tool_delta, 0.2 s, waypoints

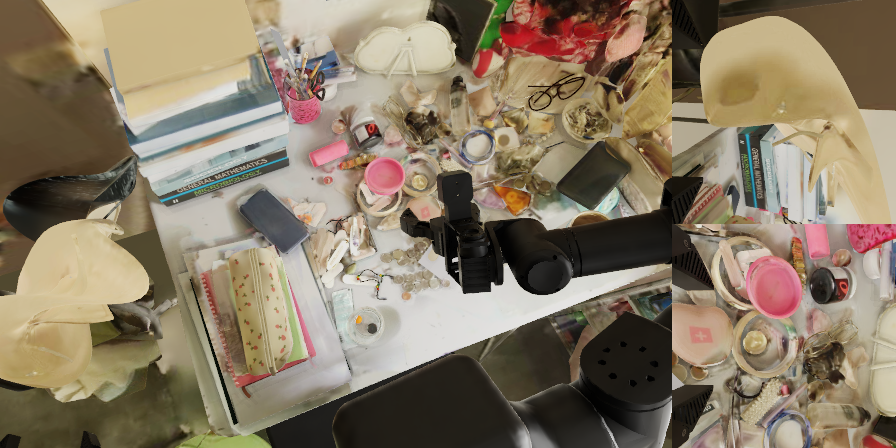R 190 928 296, -11 82 56, 98 0 19, 88. L -416 774 -83, -3 28 96, 100 -4 5, 108. Camera 991, 0 96 28, 100 0 0

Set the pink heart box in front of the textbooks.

R498498516500500500501
